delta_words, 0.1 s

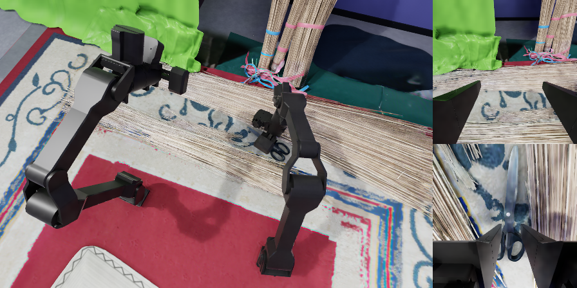R 210 756 312, -1 100 -3, 60 3 80, 27. L -138 493 421, 32 62 71, 92 -2 -40, 86. Camera 795, 0 93 36, 100 0 0

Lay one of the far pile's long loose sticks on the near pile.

R left 1 up 34 away 28 tipaway 3 ccw 2 tipright 2 close 4 L right 0 tipaway 0
